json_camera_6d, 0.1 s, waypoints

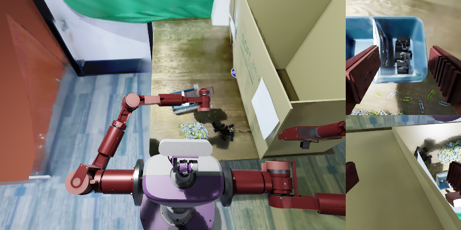R 509 94 893, -6 20 98, -100 -1 -6, 92. L 145 -136 1335, -4 -8 100, 98 -21 3, 47. Camera 1262, 0 -50 -87
{"right": {"position": [0.509, 0.094, 0.893], "rotation": [0.003, 0.979, -0.202, -0.998, -0.009, -0.055], "gripper": 0.092}, "left": {"position": [0.145, -0.136, 1.335], "rotation": [-0.210, -0.974, -0.086, 0.977, -0.213, 0.027], "gripper": 0.047}}

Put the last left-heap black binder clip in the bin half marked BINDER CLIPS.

{"done": true}
